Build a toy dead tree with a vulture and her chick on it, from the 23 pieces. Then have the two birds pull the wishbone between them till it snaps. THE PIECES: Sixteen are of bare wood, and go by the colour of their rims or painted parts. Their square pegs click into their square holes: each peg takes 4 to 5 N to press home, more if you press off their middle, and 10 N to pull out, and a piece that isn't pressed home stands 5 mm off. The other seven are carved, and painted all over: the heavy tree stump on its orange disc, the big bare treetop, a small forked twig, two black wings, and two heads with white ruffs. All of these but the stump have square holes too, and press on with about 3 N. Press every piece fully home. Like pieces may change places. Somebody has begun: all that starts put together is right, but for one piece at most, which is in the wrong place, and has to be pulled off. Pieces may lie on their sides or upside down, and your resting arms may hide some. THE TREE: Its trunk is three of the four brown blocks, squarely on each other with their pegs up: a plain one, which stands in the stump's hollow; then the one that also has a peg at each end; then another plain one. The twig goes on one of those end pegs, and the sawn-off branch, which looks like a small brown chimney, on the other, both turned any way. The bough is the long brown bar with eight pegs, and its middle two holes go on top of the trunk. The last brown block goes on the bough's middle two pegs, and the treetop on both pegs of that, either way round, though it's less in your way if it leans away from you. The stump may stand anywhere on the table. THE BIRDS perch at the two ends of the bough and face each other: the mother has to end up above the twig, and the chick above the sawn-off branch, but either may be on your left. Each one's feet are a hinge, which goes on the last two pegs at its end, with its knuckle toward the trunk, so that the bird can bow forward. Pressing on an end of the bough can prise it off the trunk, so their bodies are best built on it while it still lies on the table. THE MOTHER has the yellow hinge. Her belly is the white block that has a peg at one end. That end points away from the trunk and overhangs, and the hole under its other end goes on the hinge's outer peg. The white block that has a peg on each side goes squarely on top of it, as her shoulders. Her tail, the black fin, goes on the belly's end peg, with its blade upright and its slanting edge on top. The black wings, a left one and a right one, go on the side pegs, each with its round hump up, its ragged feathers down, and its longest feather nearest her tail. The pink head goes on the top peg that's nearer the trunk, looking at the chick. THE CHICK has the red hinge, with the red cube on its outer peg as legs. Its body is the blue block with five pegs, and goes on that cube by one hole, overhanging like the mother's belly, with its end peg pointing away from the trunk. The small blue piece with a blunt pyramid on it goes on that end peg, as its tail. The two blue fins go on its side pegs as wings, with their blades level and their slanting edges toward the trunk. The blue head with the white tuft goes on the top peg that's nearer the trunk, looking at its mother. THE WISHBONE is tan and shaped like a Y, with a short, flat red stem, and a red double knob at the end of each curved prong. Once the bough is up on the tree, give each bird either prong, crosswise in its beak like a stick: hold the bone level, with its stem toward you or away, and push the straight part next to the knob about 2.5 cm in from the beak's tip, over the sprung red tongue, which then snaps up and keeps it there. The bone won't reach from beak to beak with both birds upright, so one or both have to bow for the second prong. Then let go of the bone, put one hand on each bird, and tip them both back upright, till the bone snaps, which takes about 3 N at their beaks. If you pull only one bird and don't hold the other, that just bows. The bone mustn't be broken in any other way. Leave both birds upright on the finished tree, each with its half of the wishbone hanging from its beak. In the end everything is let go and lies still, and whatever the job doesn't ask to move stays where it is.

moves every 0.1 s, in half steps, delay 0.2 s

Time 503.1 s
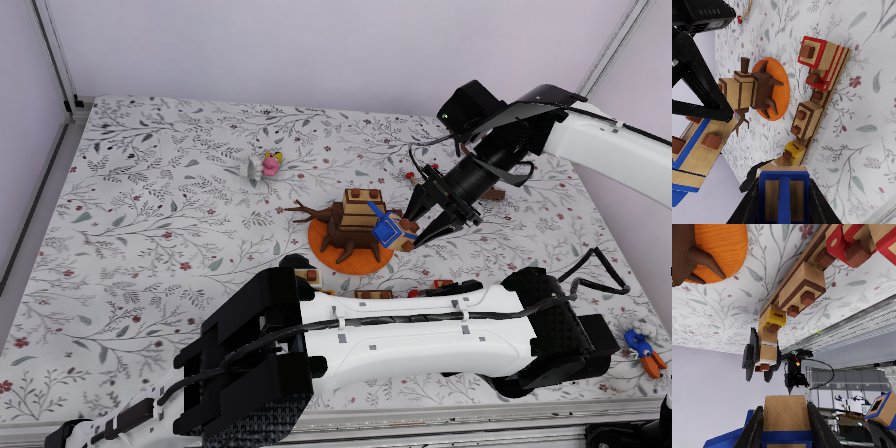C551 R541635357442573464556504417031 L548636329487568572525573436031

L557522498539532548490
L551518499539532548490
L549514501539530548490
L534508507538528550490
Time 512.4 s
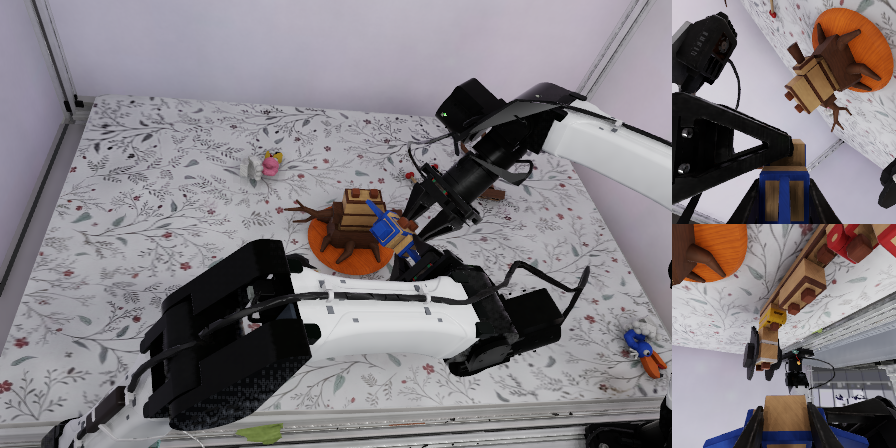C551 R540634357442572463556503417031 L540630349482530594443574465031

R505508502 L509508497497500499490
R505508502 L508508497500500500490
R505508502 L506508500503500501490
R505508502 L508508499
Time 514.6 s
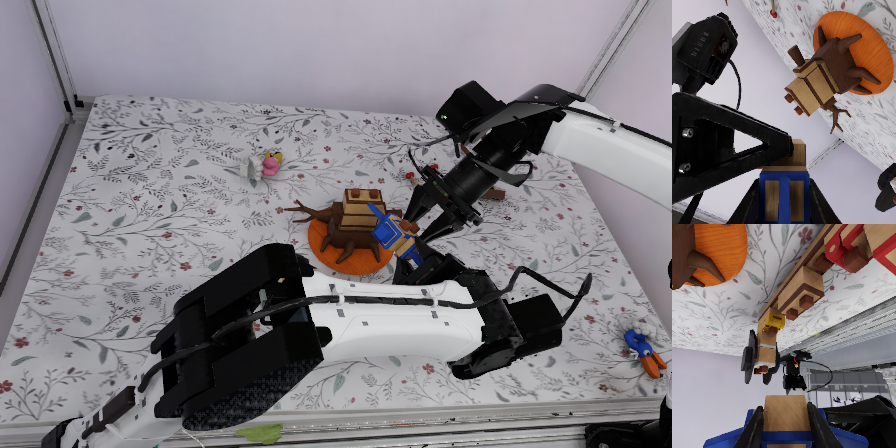C551 R541635357443573463557503418031 L541632349481529594443575466033

R500496500
R500494500 L503500501499500496500
R500494500 L509500495500500494500
R499494498 L517498489498500490500
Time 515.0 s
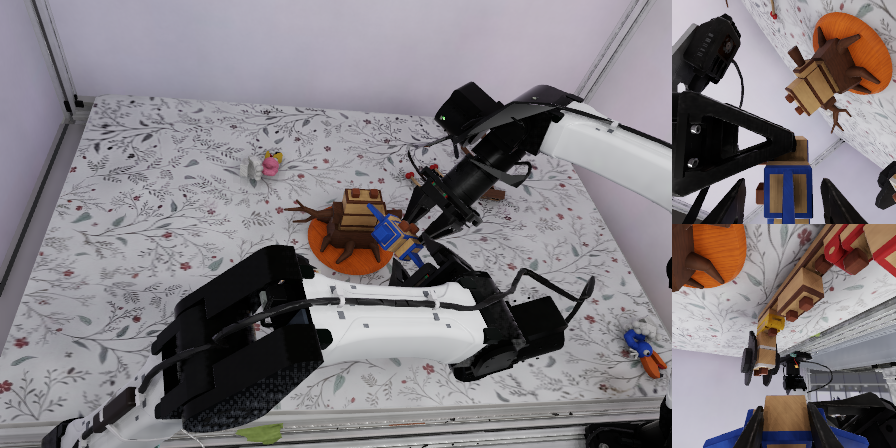C551 R541636357443573463557503418031 L541631348482529594443575466053

R500494500 L526496484499502485500
R500494500 L543494467499502479500
R500494500 L556494454498502471500
R500494500 L549498459499502473500
R500496500 L543502450496500472500
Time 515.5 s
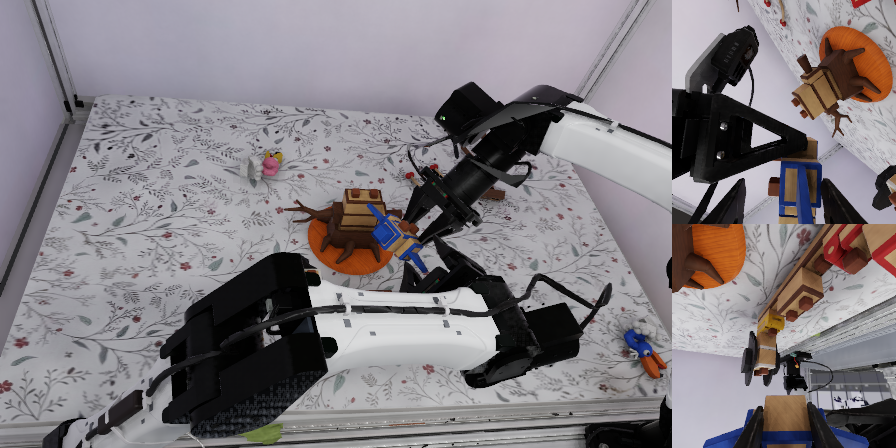C551 R541636357443573463556502417031 L546629346485529595448579468053

R498496501 L540502445495498470500
R497496499 L541498449495498468500
R497496499 L535498438491498463500
R497496499 L523496430487496460500
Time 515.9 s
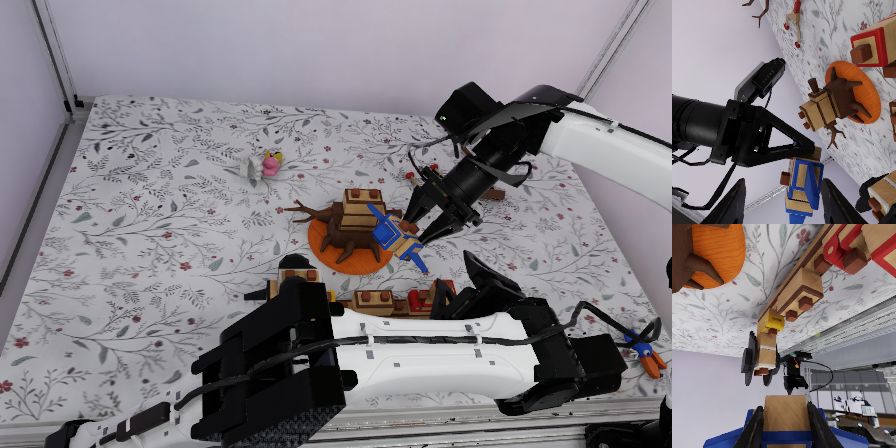C551 R541636357443573463556502417031 L556627338491529595461587470053

R499496496505496502490 L497478450482488456500
R499496496509492501490 L468464471476480453500
R500494494513486502490 L435460503472476465500
R502494493518482502490 L417458524471474474500
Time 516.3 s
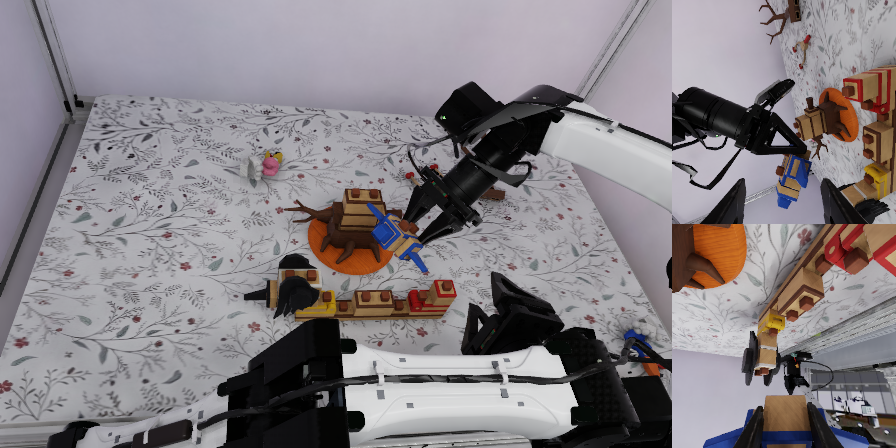C551 R541636357443573463556503417031 L562623328498533594480592467053

R504494492522478503490 L407450536471476479500
R502494493520482501490 L426450529478482480500
R503490490522478501490 L422450526479484482500
R505488490526474501490 L424460524478486487500
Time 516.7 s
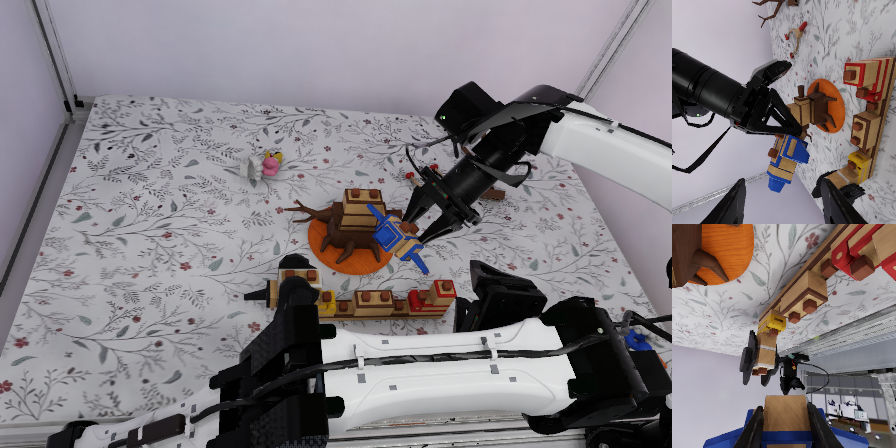C551 R541636357443574464560508421031 L554619330492543590494590457053

R507486489530468500490 L413470530475484490500
R505490492523474500490 L431476525479488490500
R507490491523472500490 L425476528481486488500
R509496490525470497490 L424480526479486489500
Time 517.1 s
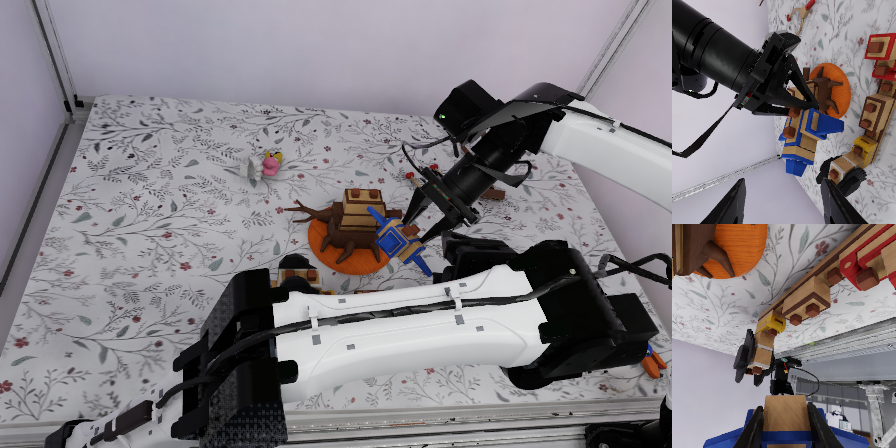C551 R541635357445576465567515428031 L544613334489550586503587450053

R511498490526468497490 L413484530476484487500
R509500490522474496490 L432486525481488488500
R509504490522472496490 L429490526480486486500
R509502490522470496490 L431496525479486484500
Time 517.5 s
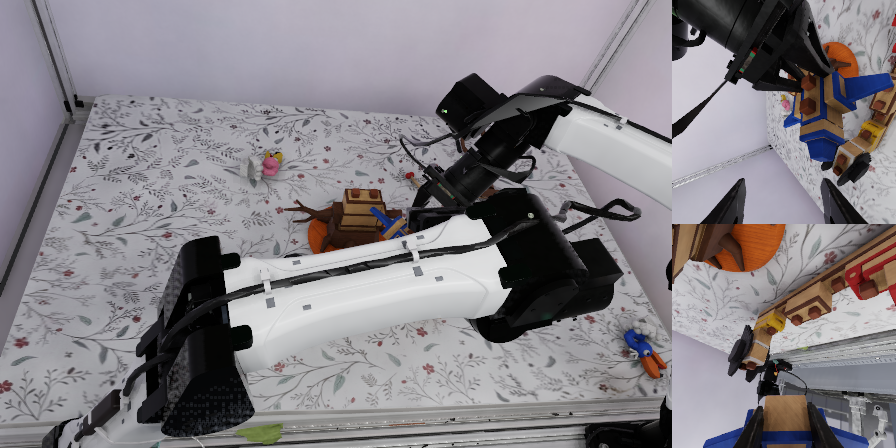C551 R542634356448579467574523437031 L533610339484556581510583444053

R511498490526466497490 L422504531477484483500
R508500493522472496490 L439502525482488485500
R509504490522470496490 L439504526483488483500
R511504490522468496490 L441512526484488480500
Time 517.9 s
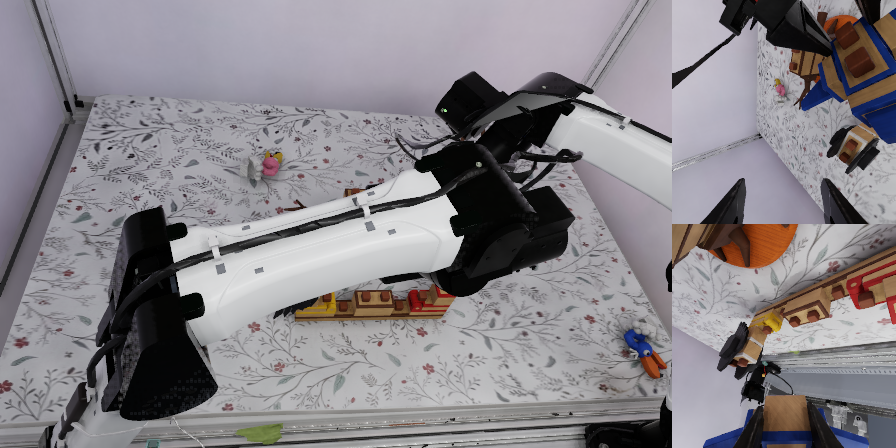C551 R543633355451581469580529448031 L521609344479563575519578440053

R512502491524466496490 L430520530480486480500
R510502492520472497490 L446512526484488480500
R510500492520470497490 L448512527485488478500
R512504491521468494490 L452522526487488477500
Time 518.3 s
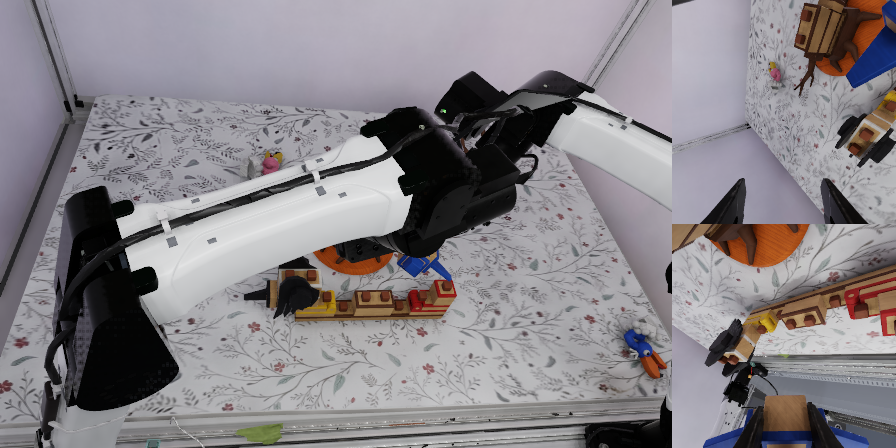C551 R544633355454584470586533460031 L510611349475569568528573437053

R512502491524464496490 L441534530485486476500
R510502492519470495490 L455524527488488479500
R511506494519470495490 L455520529491488476500
R512506493521468492490 L456524527490488474500
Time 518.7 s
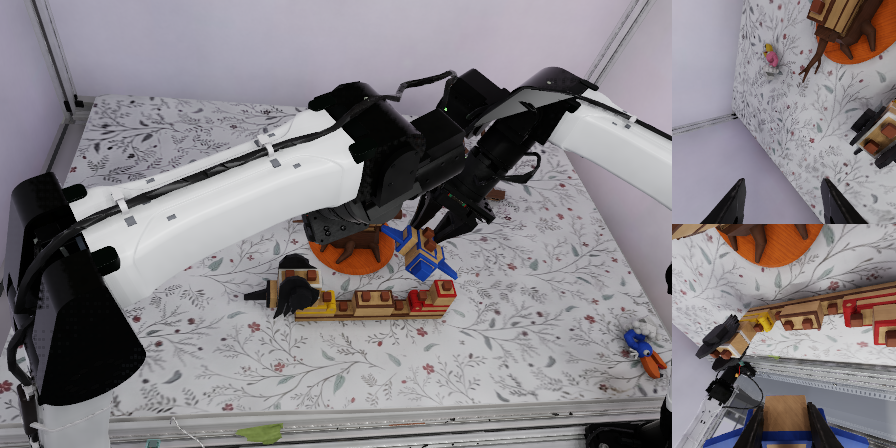C551 R544632354457586472589536473031 L500614354473574562539567437053

R512506493523464494490 L443534530490486472500
R511506494519470493490 L454524525492490477500
R512510493519466493490 L456522525495490474500
R514510493521464492490 L457524522497490474500
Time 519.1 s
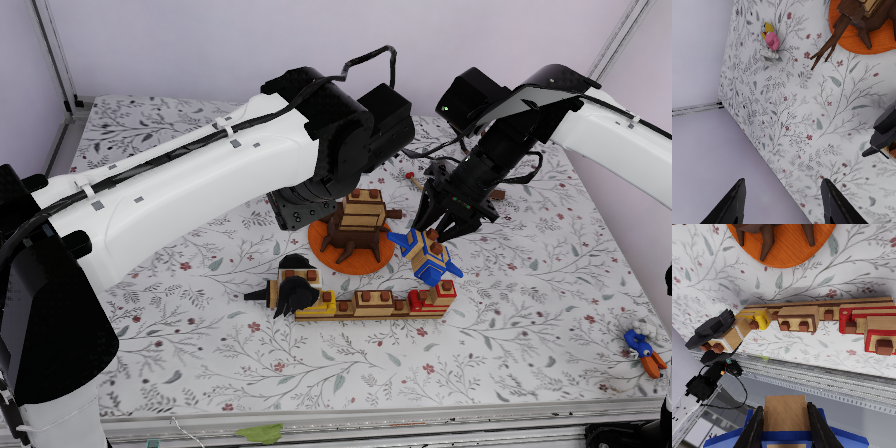C551 R545632354460588474592538486031 L491618359472579555550561439053

R512510493521462492490 L454530519494490472500
R514510493524456491490 L448524521497488474500
R517510494527450492490 L458522520499492473500
R519514493529444492490 L483514513501498478500
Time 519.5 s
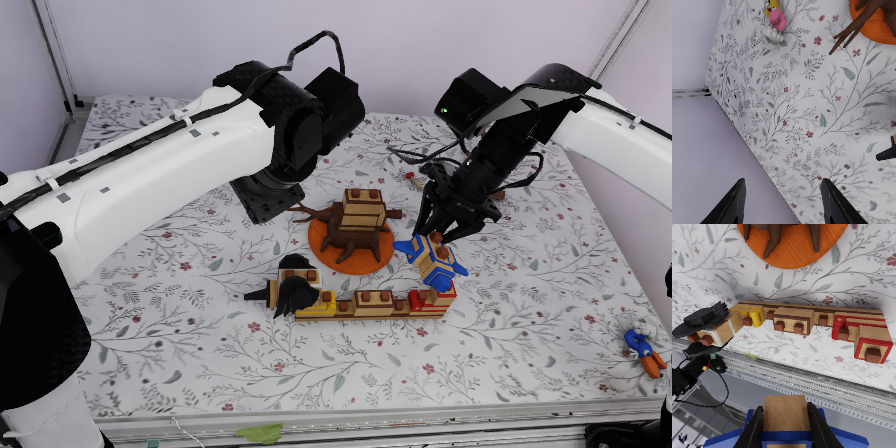C551 R547632353464590475593538502031 L481622362473582551560555442053

R521518494528442490490 L498508507502502482500
R524518496528440490490 L513500506503506486500
R524516496528440490490 L513500502502506489500
R524516496527438488490 L511500500500506489500
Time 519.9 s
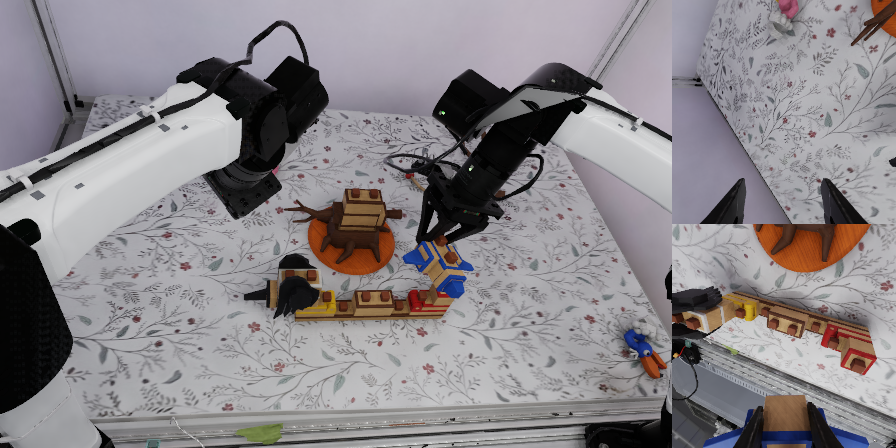C551 R548632352469593479590536526031 L475625364475584549566551446053

R524516496527438488490 L508498499500506489500
R526516495527436486490 L508498499501506491500
R526518495525436487490 L506498500502504495500
R528520496525436487490
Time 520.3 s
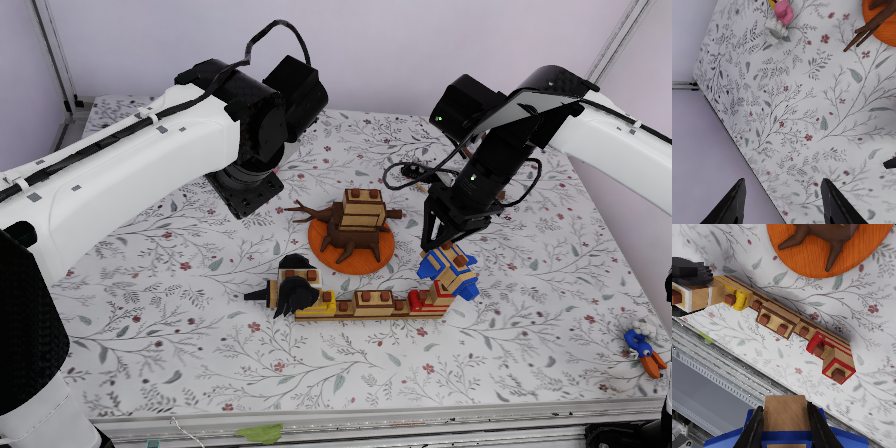C551 R550633351476595482580530551031 L477625364479584549567549444053

R528522496522436485490
R530524493522436484490
R528518496522434485490
R530520495522434484490 L496502501
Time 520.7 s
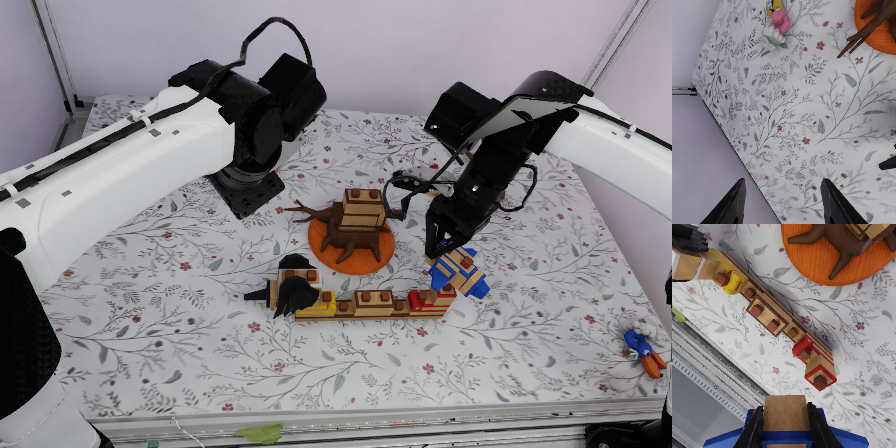C551 R552636351482597486565522573031 L478624364482584551567548444053

R530518495522434484490 L496502499
R529514498522434484490 L496502499
R529510498520434486490 L497502499
R528508500520434486490
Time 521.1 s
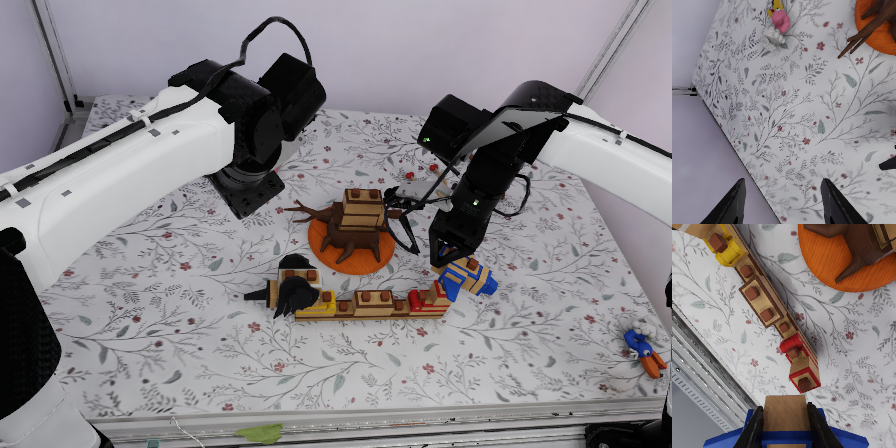C551 R555639350491599489543514589031 L478624364482584551567548444053

R528508500520434486490
R527508503520436486490
R524510502518438485490
R522514503515450488490
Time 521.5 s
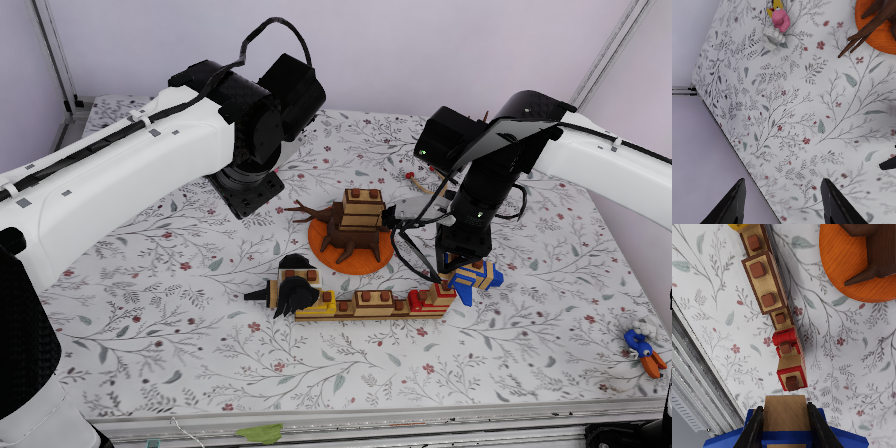C551 R557642350497600494518507598031 L478624364482584551567548444053

R518516504513462489490
R516516503512472491490
R512508504511480494490
R510506503509484495490
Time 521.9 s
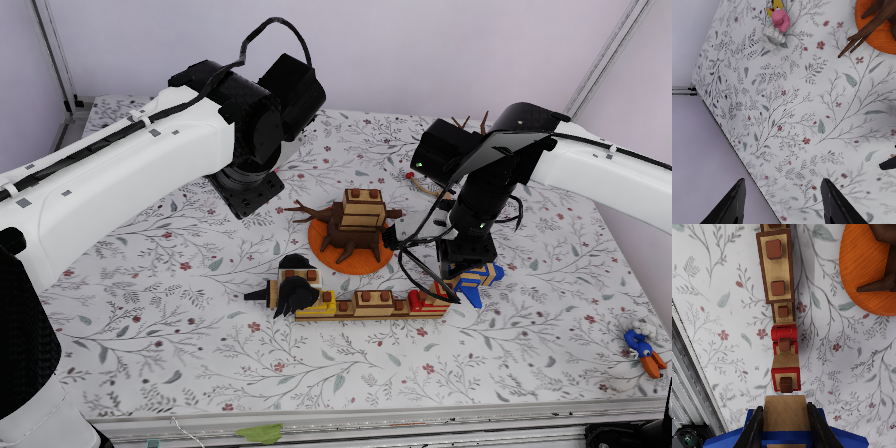C551 R559645350501600497499503600031 L478624364482584551567548444053

R509506501509488495490
R509506501509490495490
R510506498506492493490
R510504498507492495490
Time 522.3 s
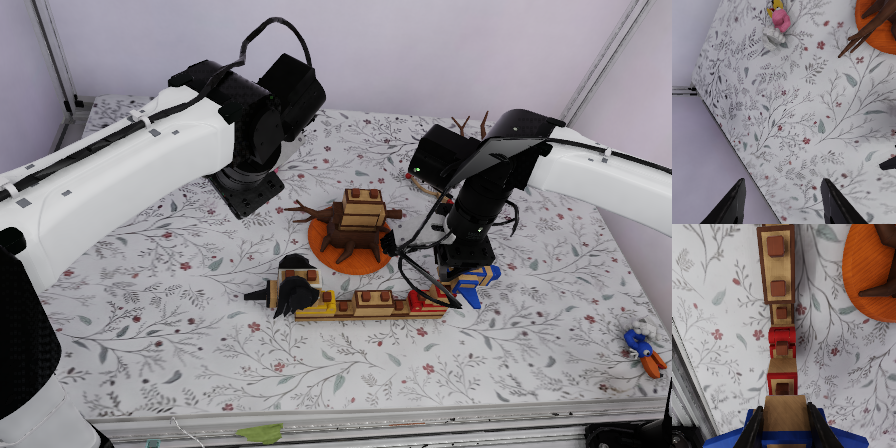C551 R559647350501600498495502600031 L478624364481584551567548444053

R510502498507492495490
R510502498506492493490
R510498498506492493490
R510496498507492495490
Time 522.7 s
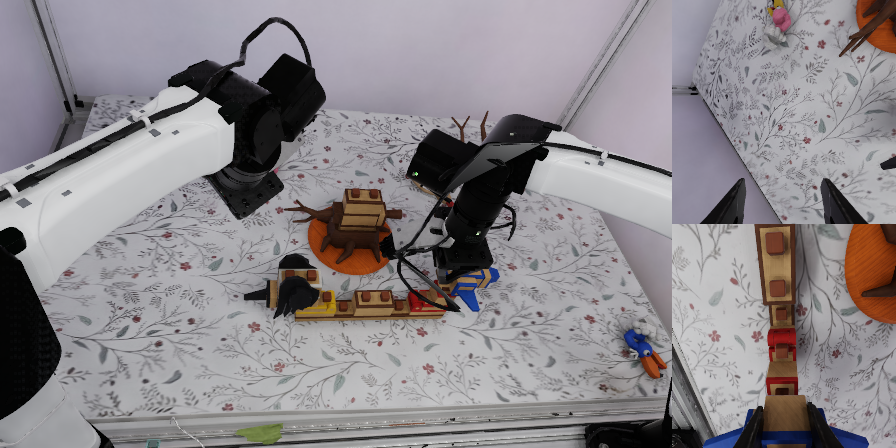C551 R559649350502600498495502600031 L477624364481584550567549444053

R510496498507492495490
R510496498506492493490
R510496498506492493490
R508496499505494496490
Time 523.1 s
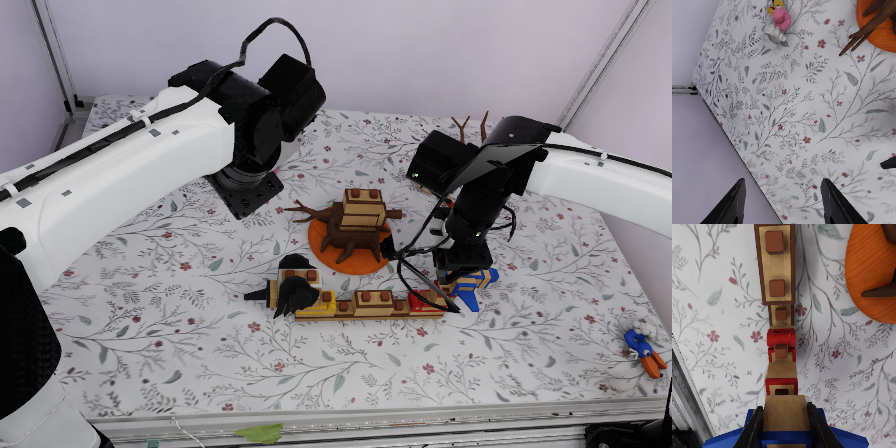C551 R560649350502600499494501600031 L477624364481584550567549444053

R508498499
R506498500
hold
hold
